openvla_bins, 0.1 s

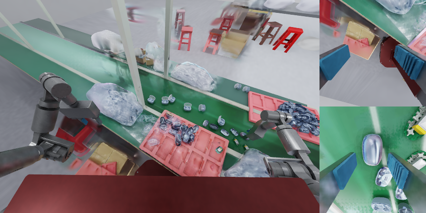R 633 200 788, 9 49 87, -74 62 -27, 50. L -379 90 616, 1 61 79, 100 -1 -1, 74. Base. Camera 814, -1 -59 -81

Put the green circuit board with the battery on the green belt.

117 125 113 126 128 129 175 128 128 128 128 128 128 255 128 128 128
